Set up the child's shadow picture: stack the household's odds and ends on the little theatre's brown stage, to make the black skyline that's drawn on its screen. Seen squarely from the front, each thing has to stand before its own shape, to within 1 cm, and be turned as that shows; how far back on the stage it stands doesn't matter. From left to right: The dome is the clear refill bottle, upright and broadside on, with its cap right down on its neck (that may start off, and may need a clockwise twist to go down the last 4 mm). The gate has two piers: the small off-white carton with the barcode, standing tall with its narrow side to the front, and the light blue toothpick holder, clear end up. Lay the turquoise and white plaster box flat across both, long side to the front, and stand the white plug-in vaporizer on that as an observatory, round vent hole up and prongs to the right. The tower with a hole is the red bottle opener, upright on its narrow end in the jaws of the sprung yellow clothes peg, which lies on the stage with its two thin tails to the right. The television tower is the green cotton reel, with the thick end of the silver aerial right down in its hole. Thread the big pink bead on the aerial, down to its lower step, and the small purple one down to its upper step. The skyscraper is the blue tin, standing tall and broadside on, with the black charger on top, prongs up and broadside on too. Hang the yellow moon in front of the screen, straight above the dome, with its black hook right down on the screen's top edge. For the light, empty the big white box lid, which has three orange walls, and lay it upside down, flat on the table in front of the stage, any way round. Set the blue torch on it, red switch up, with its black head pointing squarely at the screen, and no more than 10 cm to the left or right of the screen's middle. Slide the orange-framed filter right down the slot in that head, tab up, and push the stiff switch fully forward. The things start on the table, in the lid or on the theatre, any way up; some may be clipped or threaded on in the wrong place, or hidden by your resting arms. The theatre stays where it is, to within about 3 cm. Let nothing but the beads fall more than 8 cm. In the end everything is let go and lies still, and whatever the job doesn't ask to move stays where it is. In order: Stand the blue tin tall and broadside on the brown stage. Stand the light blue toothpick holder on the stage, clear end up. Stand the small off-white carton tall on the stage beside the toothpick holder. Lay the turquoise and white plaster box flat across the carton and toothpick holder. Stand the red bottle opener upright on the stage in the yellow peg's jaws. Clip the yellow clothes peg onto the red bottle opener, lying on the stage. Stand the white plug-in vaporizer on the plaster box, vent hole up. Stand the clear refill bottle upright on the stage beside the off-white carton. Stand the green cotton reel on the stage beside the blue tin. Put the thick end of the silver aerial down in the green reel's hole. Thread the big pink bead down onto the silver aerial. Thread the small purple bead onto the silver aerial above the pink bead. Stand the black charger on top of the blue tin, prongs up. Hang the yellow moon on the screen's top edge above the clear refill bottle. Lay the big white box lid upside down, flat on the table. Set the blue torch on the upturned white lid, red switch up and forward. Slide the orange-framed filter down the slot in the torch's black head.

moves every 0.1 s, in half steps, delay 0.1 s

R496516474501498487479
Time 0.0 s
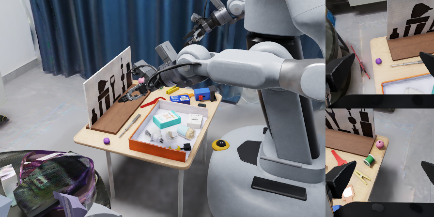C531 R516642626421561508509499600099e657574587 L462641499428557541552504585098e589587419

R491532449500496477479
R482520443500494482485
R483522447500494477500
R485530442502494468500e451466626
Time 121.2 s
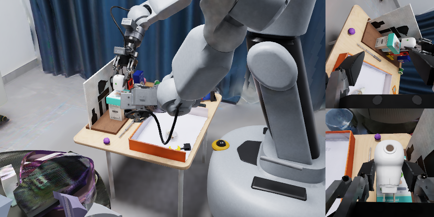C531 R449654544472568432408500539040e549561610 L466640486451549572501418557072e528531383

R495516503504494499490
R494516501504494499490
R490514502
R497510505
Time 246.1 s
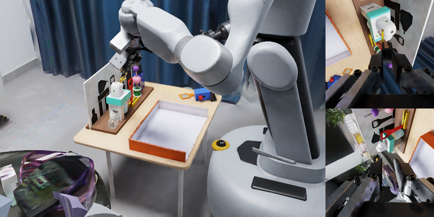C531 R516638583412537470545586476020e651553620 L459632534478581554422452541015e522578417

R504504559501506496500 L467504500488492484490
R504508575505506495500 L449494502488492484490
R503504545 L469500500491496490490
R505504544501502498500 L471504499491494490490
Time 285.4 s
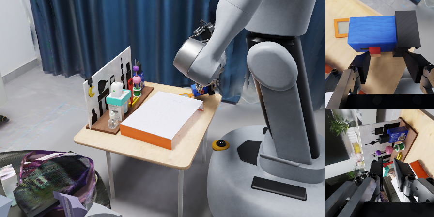C531 R518641617411540479542591494019e650548624 L542679578506578562596479518052e519590450

L480460503498474474490e493494487
L479464499498474474490e485490489
L468468498496472476490
L475468500498472474490
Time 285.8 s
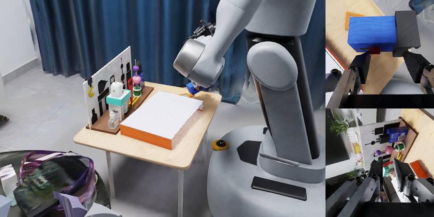C531 R518641617411540479542591494019e650548624 L537673577509579560585462537052e518589447

L479470499498474474490e492494492
L477474498496474474490e484488494
L471472499496474476490
L475472500496472474490
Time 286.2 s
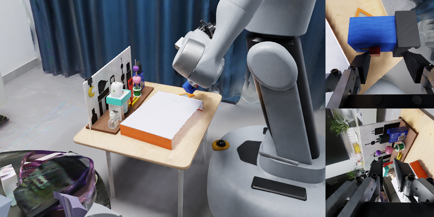C531 R518641617411540479542591494019e650548624 L533668576513579559566449554052e518588444

L477476498495472472490
L477476500498472474490e488490493
L474480496496472474490e482488492
L472480495496474474490
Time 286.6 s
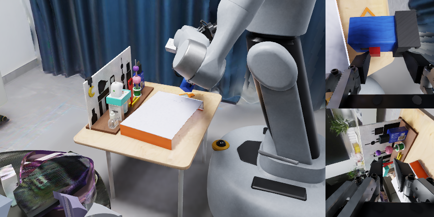C531 R518641617411540479542591494019e650548624 L529663575517579559542440568052e518588443

L473480499496474474490
L472484495494472475490
L474484496496472474490
L474484496496472474490
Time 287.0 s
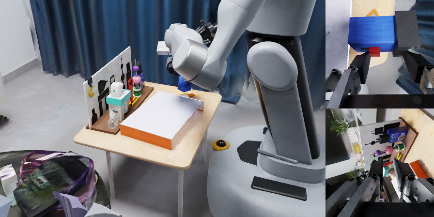C531 R518641617411540479542591494019e650548624 L524659574521577560515437576052e519588441

L469486493496472474490
L470486495495472472490
L469490493495472472490
L470490495496472474490
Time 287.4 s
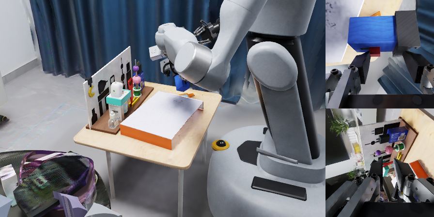C531 R518641617411540479542591494019e650548624 L519657573524575562486440579052e521589440

L472492495496474474490
L469492493496474474490
L469494493495472472490
L470496495495472472490
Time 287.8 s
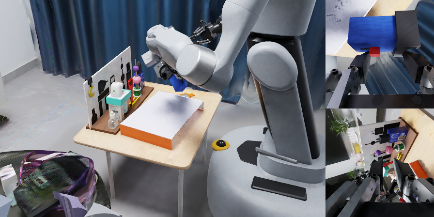C531 R518641617411540479542591494019e650548624 L513655571526572564460448575052e523590440

L468498494495472472490
L468498494495472472490e536522514
L467502492494472475490e545528522
L470504495495472472490
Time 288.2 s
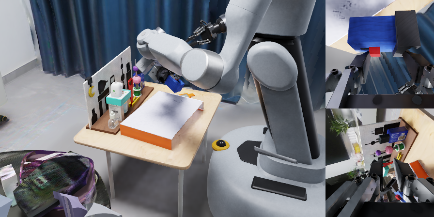C531 R518641617411540479542591494019e650548624 L507655570527570566436462567052e527592441

L466506494495472472490
L463508491495472472490e536520530
L469512491496474474490e544524536
L474516494496476476490
